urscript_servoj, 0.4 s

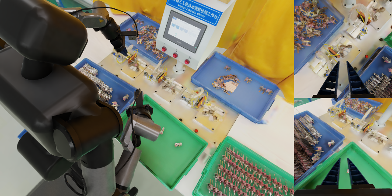R joints 21 -24 6 -138 139 -64 58, 273 -121 85, 49 50 -71, 72 -69 0, 21. L joints -62 54 -53 -87 -104 -65 -85, 482 151 128, 27 -28 -92, -73 -68 0, 22. Camera -58 -435 959, 39 31 -86, 62 -78 0
servoj([0.3751, -0.4244, 0.1123, -2.4111, 2.4195, -1.1224, 1.0047]) # right
rq_move(202) # right
servoj([-1.0809, 0.9472, -0.9324, -1.5243, -1.8146, -1.1267, -1.4908]) # left
rq_move(201) # left

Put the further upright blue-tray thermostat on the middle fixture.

servoj([0.1716, -0.3048, 0.3814, -2.3766, 2.7019, -1.2707, 1.1672]) # right
rq_move(199) # right
servoj([-1.0797, 0.9480, -0.9318, -1.5247, -1.8139, -1.1267, -1.4909]) # left
rq_move(200) # left
